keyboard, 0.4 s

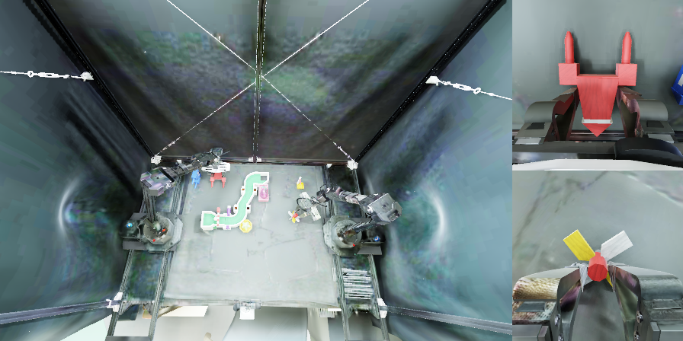R 244 1186 328, -66 69 -30, -40 1 91, 18. L -190 1196 567, 2 100 6, -100 2 2, 42. Camera 1226, 2 90 45, 100 -2 0

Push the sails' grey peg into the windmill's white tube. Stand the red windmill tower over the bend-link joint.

R> a13 r25 s4 i2 q10 x18 L> d6 r61 s10 k3 e5 x42
